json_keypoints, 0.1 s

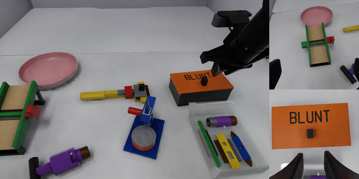R 375 -261 143, 42 5 -91, 9 -100 -1, 27. L 109 301 266, 87 -2 -50, -7 -99 -9, 100. Camera -2 -16 427, 74 -4 -67, -5 -100 0
{"right": {"points": [325.6, -266.7, 252.2, 373.2, -236.9, 143.5, 377.7, -284.1, 142.9]}, "left": {"points": [5.4, 303.0, 325.3, 105.1, 241.0, 260.4, 113.8, 360.1, 270.9]}}

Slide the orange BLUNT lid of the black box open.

{"right": {"points": [340.4, -263.0, 245.2, 388.8, -233.7, 136.8, 393.6, -280.8, 136.6]}}
